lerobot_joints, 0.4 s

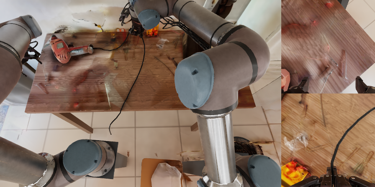R joints 117 -46 62 -113 -95 -13, 662 165 120, 16 -3 -99, -64 76 -12, 5. L joints 122 -75 103 -113 -92 -24, 386 688 128, -5 -8 -100, -83 56 -1, 88. Camera -7 92 814, 40 5 -91, 9 -100 -2
{"right_j1.pos": 117.4, "right_j2.pos": -45.8, "right_j3.pos": 62.4, "right_j4.pos": -113.4, "right_j5.pos": -95.3, "right_j6.pos": -12.6, "right_grip.pos": 6, "left_j1.pos": 121.8, "left_j2.pos": -75.2, "left_j3.pos": 103.5, "left_j4.pos": -113.2, "left_j5.pos": -92.5, "left_j6.pos": -23.5, "left_grip.pos": 100}

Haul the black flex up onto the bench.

{"right_j1.pos": 111.5, "right_j2.pos": -48.8, "right_j3.pos": 84.4, "right_j4.pos": -136.9, "right_j5.pos": -94.8, "right_j6.pos": -30.0, "right_grip.pos": 1, "left_j1.pos": 121.8, "left_j2.pos": -75.2, "left_j3.pos": 103.5, "left_j4.pos": -113.2, "left_j5.pos": -92.5, "left_j6.pos": -23.5, "left_grip.pos": 100}
